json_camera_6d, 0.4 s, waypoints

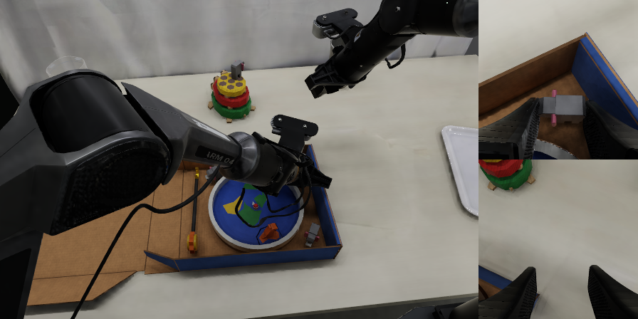R 173 -146 600, -25 24 94, 88 -36 32, 41. L 113 16 630, 30 2 95, 89 34 -29, 35. Camera 548, -2 -63 -78
{"right": {"position": [0.173, -0.146, 0.600], "rotation": [-0.415, -0.902, 0.119, 0.876, -0.361, 0.320], "gripper": 0.041}, "left": {"position": [0.113, 0.016, 0.630], "rotation": [0.331, -0.940, -0.081, 0.893, 0.340, -0.294], "gripper": 0.035}}

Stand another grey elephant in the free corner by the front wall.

{"right": {"position": [0.116, -0.179, 0.628], "rotation": [-0.494, -0.869, 0.020, 0.799, -0.445, 0.404], "gripper": 0.042}, "left": {"position": [0.112, 0.020, 0.635], "rotation": [0.329, -0.941, -0.078, 0.897, 0.337, -0.286], "gripper": 0.000}}
